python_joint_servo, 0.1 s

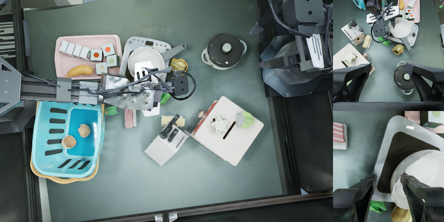R joints -9 30 -5 19 71 -16, 5 -14 56, -32 -3 -95, -95 0 32, 37. L joints 0 -54 39 2 63 -2, 5 250 297, 1 -66 -75, -100 -1 -1, 62. Camera 143 36 774, -6 1 -100, 13 99 0
right.servo_j([-0.165, 0.517, -0.095, 0.324, 1.231, -0.276])
right.gripper.move(0.037)
left.servo_j([-0.008, -0.940, 0.674, 0.030, 1.104, -0.040])
left.gripper.move(0.062)

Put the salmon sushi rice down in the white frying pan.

right.servo_j([-0.171, 0.525, -0.193, 0.289, 1.367, -0.439])
right.gripper.move(0.056)
left.servo_j([-0.014, -0.925, 0.682, 0.029, 1.105, -0.054])
left.gripper.move(0.063)
